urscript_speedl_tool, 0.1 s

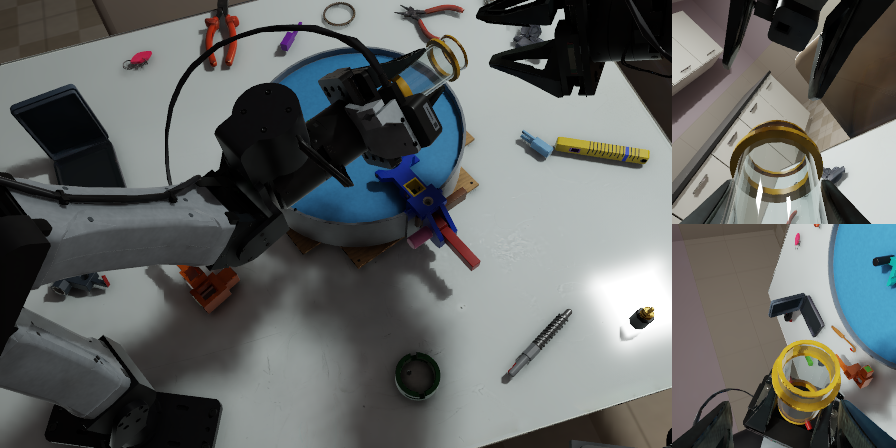R 125 436 429, -85 38 35, 31 92 -25, 52. L 53 473 418, 79 -6 61, 46 71 -53, 40. Camera 737, -6 88 47, 100 7 0

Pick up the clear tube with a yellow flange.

speedl(in_tool([0.000, 0.000, 0.000, 0.00, 0.00, 0.00]), a=5) # right
rq_move(117) # right
speedl(in_tool([0.000, 0.000, 0.000, -0.01, 0.00, -0.03]), a=5) # left
rq_move(186) # left
